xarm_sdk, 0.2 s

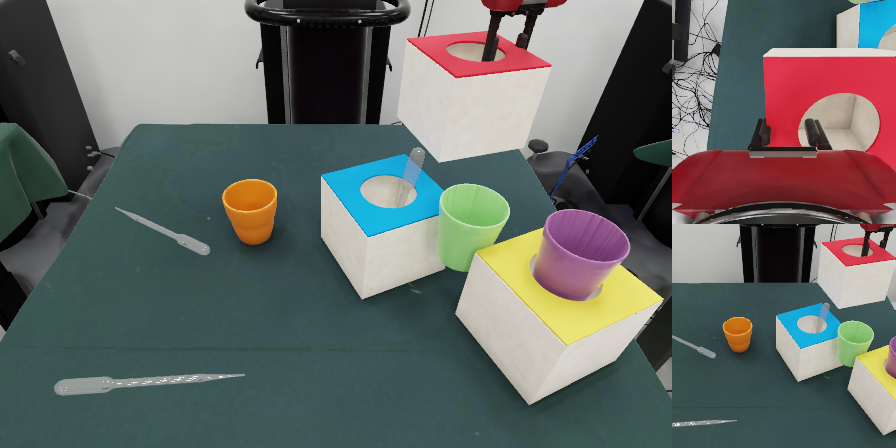R 508 214 249, 1 0 -100, 27 -96 0, 32. Camera 1070 -35 458, -75 5 -66, 4 100 2
arm.set_servo_cartesian([507.9, 213.5, 248.7, 180.0, -0.5, 15.8])
arm.set_gripper_position(641)

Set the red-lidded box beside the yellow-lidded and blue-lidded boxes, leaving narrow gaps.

arm.set_servo_cartesian([519.8, 270.2, 210.0, 180.1, -0.2, 21.4])
arm.set_gripper_position(0)
